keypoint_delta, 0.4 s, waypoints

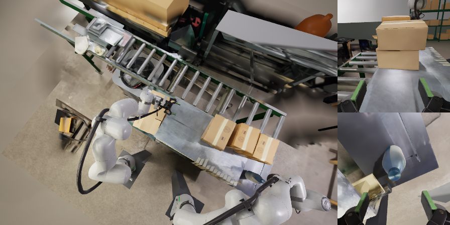R 808 1090 -334, -4 100 -3, 55 -1 -84, 86. L 83 1058 256, 92 0 -39, -39 0 -92, 86. Camera 1219, 0 98 21, 100 0 0

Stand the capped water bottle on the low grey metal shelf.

done
